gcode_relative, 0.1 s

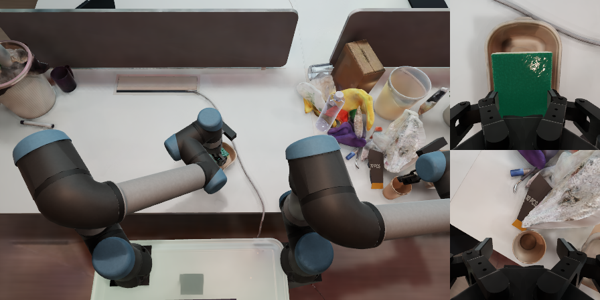R 253 -672 193, 25 13 -96, 48 -88 0, 85. L 378 6 85, 0 0 -100, -74 -67 0, 56. Camera -135 -28 1206, 44 -1 -90, -3 -100 0

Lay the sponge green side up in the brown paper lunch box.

T1 G91 G1 X-0.5 Y-1.2 Z-5.9 A0.0 B0.0 C0.0 S85.0
T2 G91 G1 X0.1 Y0.1 Z-2.4 A0.0 B0.0 C0.0 S40.0
